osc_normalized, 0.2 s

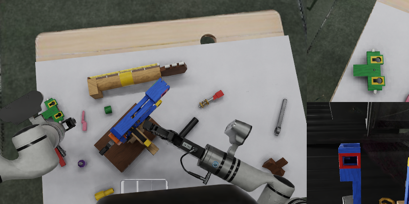R 244 12 217, 56 83 0, 1 0 -100, 33. L 284 253 83, 22 10 -97, 41 -91 0, 49. Camera 147 14 1018, 19 -2 -98, -11 -99 0

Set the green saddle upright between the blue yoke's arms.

[0.000, 0.000, 0.000, 0.000, 0.000, 0.000, -0.02, -0.003, 0.008, -0.012, 0.000, 0.000, 0.000, -0.58]
